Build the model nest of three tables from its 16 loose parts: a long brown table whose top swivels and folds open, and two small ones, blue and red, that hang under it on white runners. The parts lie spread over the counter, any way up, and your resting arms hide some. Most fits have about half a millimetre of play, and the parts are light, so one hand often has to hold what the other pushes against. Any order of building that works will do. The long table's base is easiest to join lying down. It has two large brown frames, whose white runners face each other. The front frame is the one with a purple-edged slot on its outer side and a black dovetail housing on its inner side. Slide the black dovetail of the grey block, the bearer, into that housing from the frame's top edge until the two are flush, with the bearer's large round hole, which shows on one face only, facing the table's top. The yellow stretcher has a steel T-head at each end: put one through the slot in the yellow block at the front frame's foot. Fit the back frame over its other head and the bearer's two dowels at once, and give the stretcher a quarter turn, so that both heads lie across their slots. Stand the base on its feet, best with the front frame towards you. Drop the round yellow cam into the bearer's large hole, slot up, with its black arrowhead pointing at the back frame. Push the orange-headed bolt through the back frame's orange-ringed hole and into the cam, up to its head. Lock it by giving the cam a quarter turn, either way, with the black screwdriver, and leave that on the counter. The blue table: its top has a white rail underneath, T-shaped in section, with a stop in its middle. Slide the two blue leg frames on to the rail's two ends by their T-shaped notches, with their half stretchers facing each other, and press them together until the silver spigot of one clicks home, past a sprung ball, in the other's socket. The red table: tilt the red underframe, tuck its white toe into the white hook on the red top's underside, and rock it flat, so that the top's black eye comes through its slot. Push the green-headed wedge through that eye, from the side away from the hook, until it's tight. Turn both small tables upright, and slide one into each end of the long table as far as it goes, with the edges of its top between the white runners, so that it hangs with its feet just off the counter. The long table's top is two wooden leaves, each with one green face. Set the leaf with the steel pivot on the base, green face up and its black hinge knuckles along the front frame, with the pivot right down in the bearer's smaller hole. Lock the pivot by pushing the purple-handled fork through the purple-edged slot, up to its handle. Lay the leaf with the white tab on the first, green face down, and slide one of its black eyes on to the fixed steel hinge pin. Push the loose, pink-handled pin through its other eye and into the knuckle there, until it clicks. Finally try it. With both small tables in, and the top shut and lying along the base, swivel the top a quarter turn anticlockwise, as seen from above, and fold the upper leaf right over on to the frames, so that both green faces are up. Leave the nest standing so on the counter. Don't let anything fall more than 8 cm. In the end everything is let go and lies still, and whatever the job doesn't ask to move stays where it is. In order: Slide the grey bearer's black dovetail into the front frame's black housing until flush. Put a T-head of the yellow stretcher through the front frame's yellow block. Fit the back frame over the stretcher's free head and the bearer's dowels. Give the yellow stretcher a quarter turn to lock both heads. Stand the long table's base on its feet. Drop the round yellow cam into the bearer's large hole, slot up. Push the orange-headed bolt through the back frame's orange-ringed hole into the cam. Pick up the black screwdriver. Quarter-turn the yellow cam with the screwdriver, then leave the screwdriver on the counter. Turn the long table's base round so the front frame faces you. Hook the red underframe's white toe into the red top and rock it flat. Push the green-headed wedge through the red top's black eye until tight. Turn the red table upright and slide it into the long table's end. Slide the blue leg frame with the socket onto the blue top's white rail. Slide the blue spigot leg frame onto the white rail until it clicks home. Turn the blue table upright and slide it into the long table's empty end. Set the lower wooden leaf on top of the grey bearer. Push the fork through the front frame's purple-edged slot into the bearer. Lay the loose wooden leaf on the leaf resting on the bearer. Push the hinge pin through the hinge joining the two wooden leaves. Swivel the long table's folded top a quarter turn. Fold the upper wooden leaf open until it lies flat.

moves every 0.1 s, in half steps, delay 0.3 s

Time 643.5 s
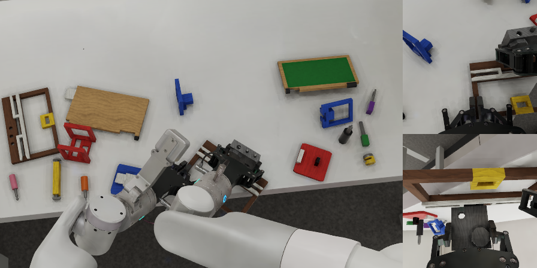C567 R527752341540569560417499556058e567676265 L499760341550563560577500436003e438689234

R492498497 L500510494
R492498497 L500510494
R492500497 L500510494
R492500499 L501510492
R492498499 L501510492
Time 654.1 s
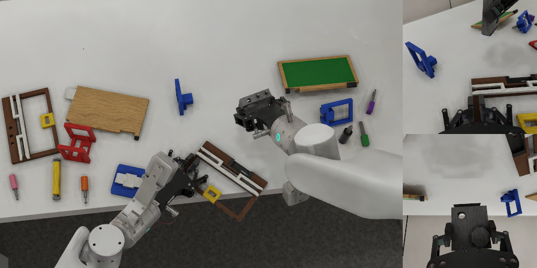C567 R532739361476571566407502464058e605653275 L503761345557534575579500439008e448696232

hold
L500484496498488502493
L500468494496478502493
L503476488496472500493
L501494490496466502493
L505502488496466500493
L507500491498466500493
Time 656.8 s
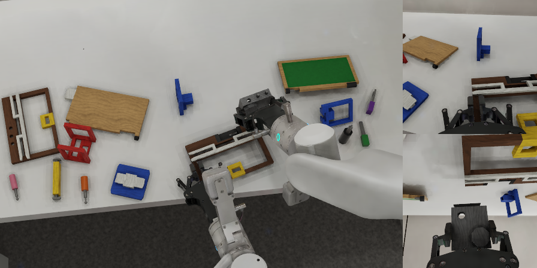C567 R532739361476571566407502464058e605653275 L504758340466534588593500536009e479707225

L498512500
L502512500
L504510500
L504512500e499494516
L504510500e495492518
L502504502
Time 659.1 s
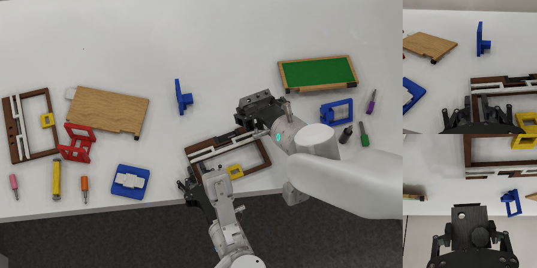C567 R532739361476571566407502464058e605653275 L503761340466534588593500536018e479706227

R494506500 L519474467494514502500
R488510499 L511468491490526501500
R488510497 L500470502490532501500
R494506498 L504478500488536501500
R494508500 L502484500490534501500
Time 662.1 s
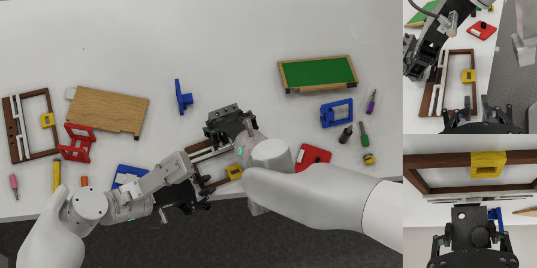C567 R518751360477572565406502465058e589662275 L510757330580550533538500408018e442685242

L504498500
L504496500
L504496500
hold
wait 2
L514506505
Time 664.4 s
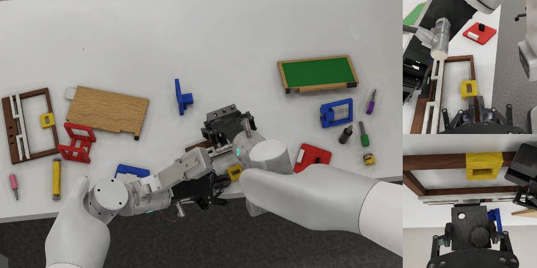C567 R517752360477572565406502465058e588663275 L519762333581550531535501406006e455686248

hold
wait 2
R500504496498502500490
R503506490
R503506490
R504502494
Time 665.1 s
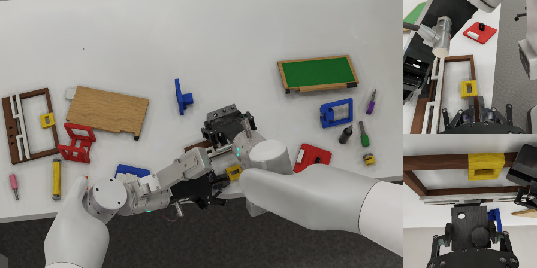C567 R517752360477572565406502465058e589663275 L518762334581550531535501406007e455686248

R506500495
R506498497
R506498498
R504498500
R504498500
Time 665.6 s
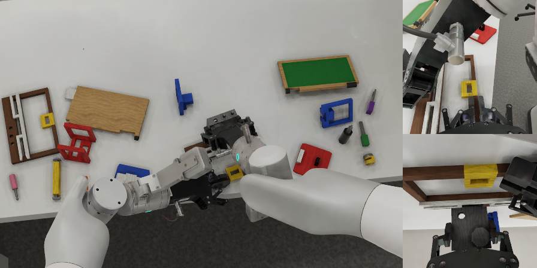C567 R517753357477573565406502465058e589663275 L518762334581550531535501406007e455686248

R504498500
R504498498
R504498498
R502500498
R502500498
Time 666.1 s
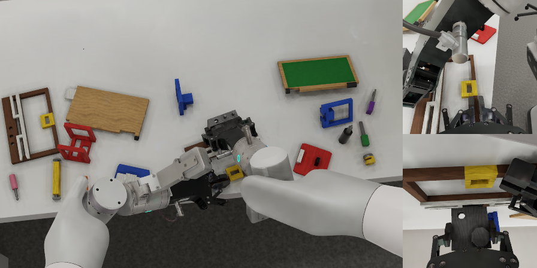C567 R518753357477572565406502465058e590663275 L518762333581550531535501406007e455686248

R504500498
R505500492
R505500490
R500500500
R500500500 L498500504
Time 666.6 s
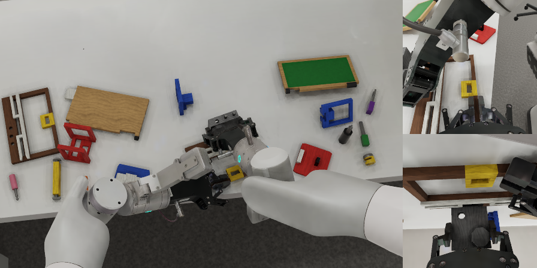C567 R518752357477572565406502466058e591663275 L518762333581550530535501406007e455686248

L498500504
hold
hold
R502500504502502502490
R501500510502504502490
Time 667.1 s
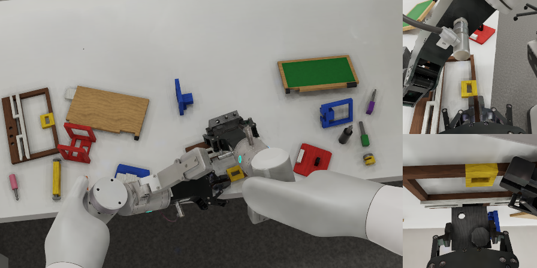C567 R518752357477572565406502465058e591662275 L518762333581550530535501406007e455686248

R503502510
R500500506
hold
hold
hold
hold
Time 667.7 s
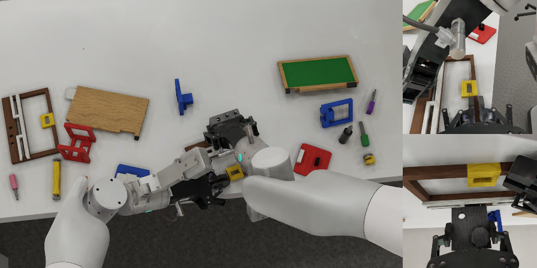C567 R518752358478572566406501467058e590663275 L518762334581550531535501406007e455686248

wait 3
R498500502
R496500502
R498500498
R500500494
R502500494
R504498498
R504498500
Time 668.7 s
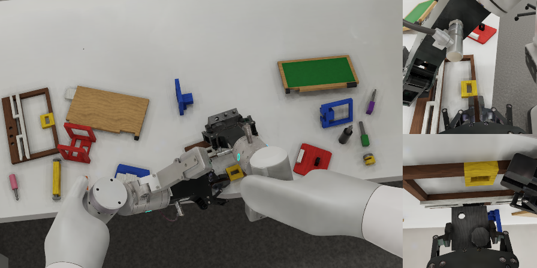C567 R518752358478572566406501467058e590663275 L518762334581550531535501406007e455686248

R504498500
hold
R502498498
R502500498
R502502498
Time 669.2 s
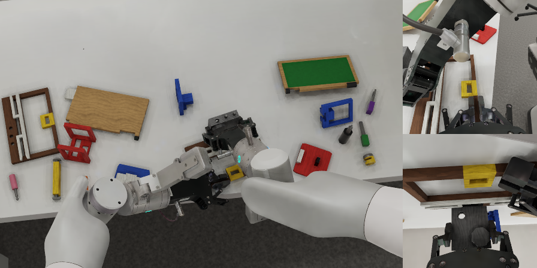C567 R518752357477572566406501467058e591663275 L518762334581550531535501406007e455686248

R502502498
R504502498
R504502496
R502502496
hold
hold
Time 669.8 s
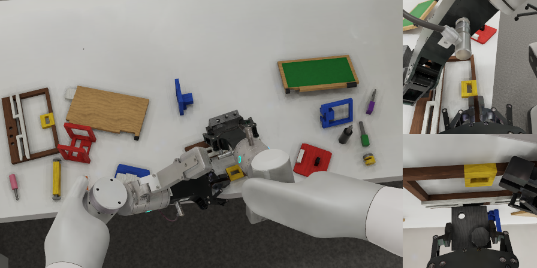C567 R518752357478571566406501467058e591663275 L518762334581550531535501406007e455686248

R502500494
R503500490
R505500490
R503500490
R503500488
R505500488
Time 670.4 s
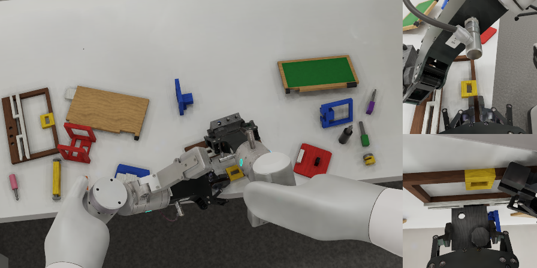C567 R519752355478572566406501467058e593663275 L518762334581550531535501406007e455686248

R502500494
hold
hold
hold
R500500498500498500514 L500500500500498500514
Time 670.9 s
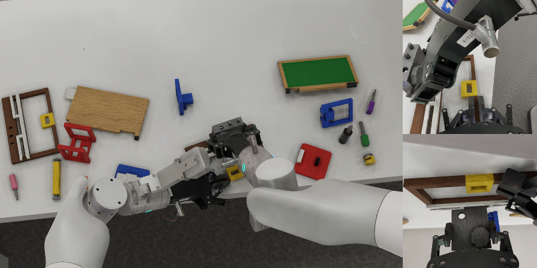C567 R520752353478571566406501467058e594662275 L518762334581550531535501406007e455686248

R500500498500498500512 L500500500500498500511
R498500500500498500510 L500500498500500500508
L504500496
L504500496
L504500496
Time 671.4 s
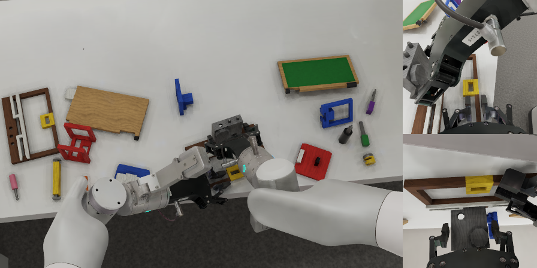C567 R520752353477572566406501467068e595662275 L518762334580550532536501407016e455686248

hold
R502494494 L492496497
R505488488 L484492497
R512470475 L467480489
R515456465 L453470484
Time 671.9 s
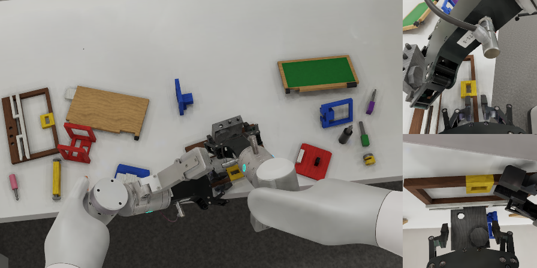C567 R520752353477572566406501466068e595662275 L518761333581550531536501407016e453686247

R510468479 L437468491500488500508
R504486496 L434470499500480502508
L444476497500482502506
L444480499500476502500
L436484501498468504500
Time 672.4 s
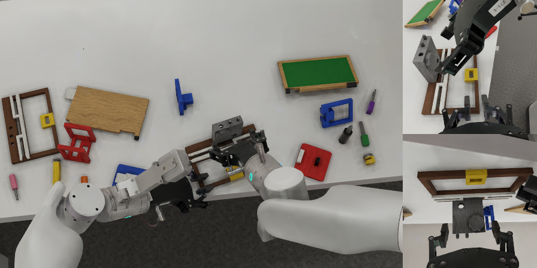C567 R522746347477572566406502466069e601658275 L507756331578551535540501409020e441684241

L428488498498464504500
L432488496500466502500
L436492495500466500500
L436494497500464500500
L436496497502464500500
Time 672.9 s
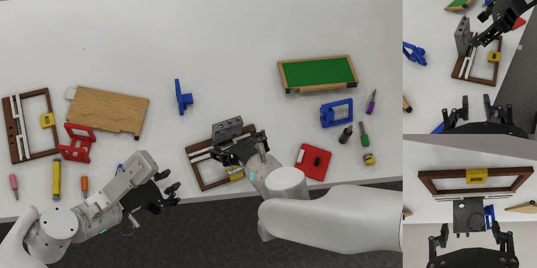C567 R522746347477572566406501466069e602658275 L491753331565554554563501423024e427681229

L436496497502466500500
L436498497502466498500
L436498497504466498500e491508459
L436500497504464498500e495510461
L436502497504464498500
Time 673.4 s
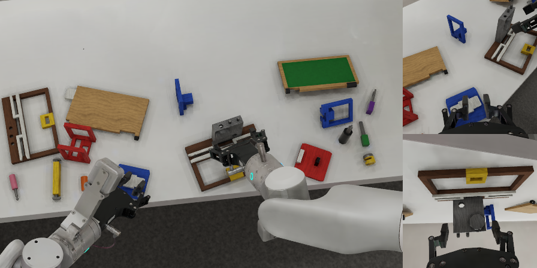C567 R522746347477571566406501466069e602658275 L474752331544554572585502447024e421680218

L436502497506466497500
L436502497508466497500
L434506497508466497500
L442506497506472497500
L460506499504480496500
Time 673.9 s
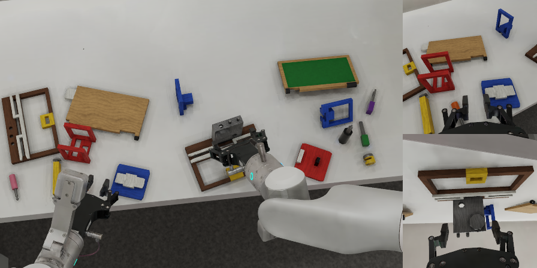C567 R522746347477571566406501466069e602658275 L456752331519549585597503477024e419682210

L468506499504486498500
L470508500504488498500
L472508500502490498500
L480506500502492498500
L482502503502492498500
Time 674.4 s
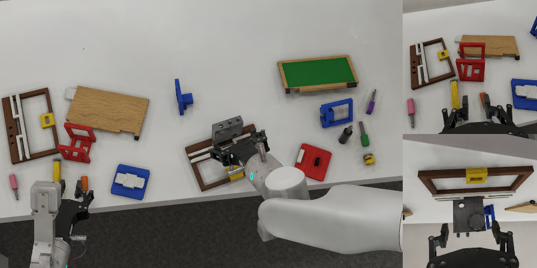C567 R522746347477571566406501466069e602658275 L444754330502545589600502497024e420684207

L486502501502494498500
L486502503502494498500
L486504501502494498500
L486502501502494498500
L490500501
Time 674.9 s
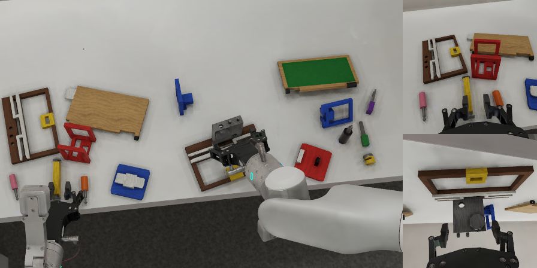C567 R522746347477571566406501466069e602658275 L439755330497543590600501503024e421685206

L496498502
hold
hold
hold
hold
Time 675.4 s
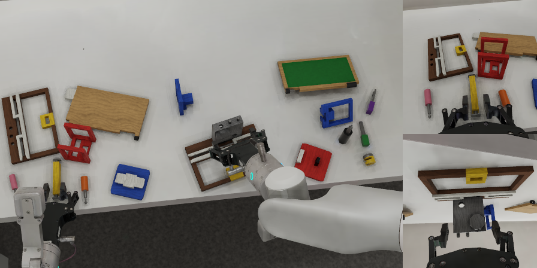C567 R522746347477571566406501466069e602658275 L437756330495543590600500506024e422686207

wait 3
L499506514502498500500
L496510522502496500500
L500506524
L500504520500498500500
L501506516
L499506516500498502500
L499506516
L501504512
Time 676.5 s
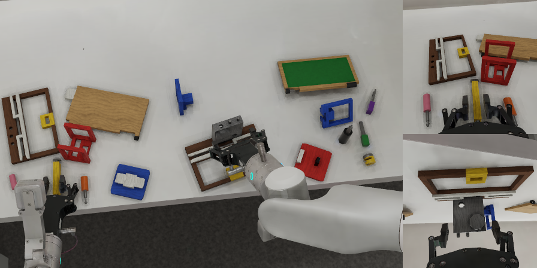C567 R522746347477571566406501466069e602658275 L436758334492542590600500509024e425688210

L501504510
L501504508
L503502506500500500476
L504500502500500500476
L502500502500500500487
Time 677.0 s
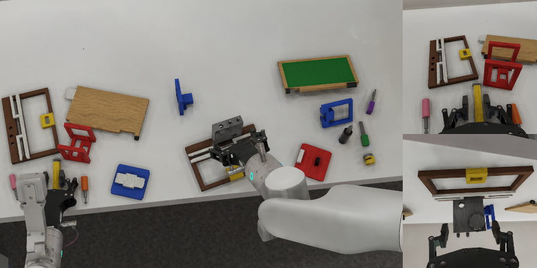C567 R522746347477571566406501466069e602658275 L435759337491542590599500510024e427690212

L502500502500500500491
L502500500500500500491
L502500500500500500491
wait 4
R506498498495512510500
R514496497492524519500
R520498496490528523500
R521500494490528523500
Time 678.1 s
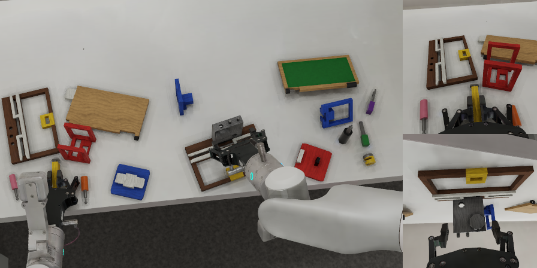C567 R522745347477572566405500468069e602658274 L436760337490542590599500511011e427690213

R521498494490528523500
R519500491490528525500
R521500494492528525500
R521500494490528523500
R521500494490528523500 L509476485497506510491
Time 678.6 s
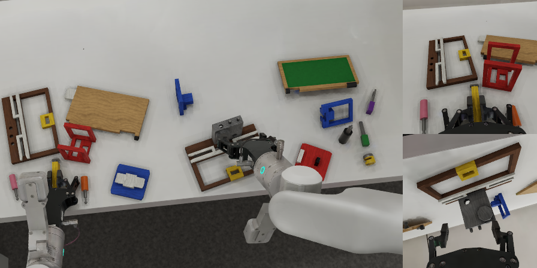C567 R526743347478572566403477493069e608662272 L436760337490542590599500511011e427690212

R519498493492528523500 L521452470495510518491
R513504493493516513500 L512466477495506512491
R513502493493516513500 L519486484493508517491
R516498495492524519500 L527492484490514529491
R521498494492528523500 L535484491489518531491
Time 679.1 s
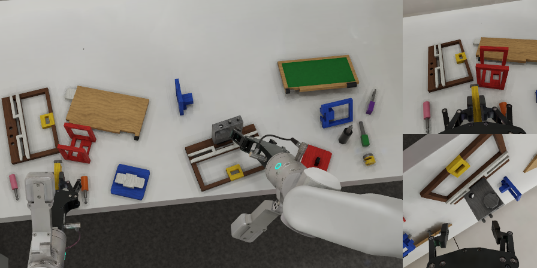C567 R531742346480572566411458518069e613666268 L438754335491543590600507507011e423686210

R519500493490528523500 L533484495487516531491
R519500493490526523500 L532486497489516531491
R519498493492526525500 L534486499489518531491
R521498494492528525500 L532490499488518529491
R519500493492528523500 L532488501490518529491
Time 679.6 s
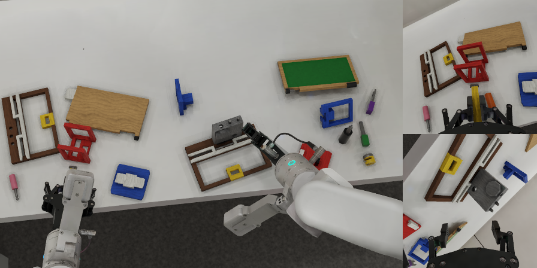C567 R535741346481573565427445540069e617669265 L446752331490550586594532492011e421683212

R517498493492528523500 L534490501490520529491
R519500493492528523500 L540490501488522529491
R519498493492528523500 L538490503488522529491
R519500491490528523500 L538490503488520527491
R517500493492526521500 L536492503490520523491
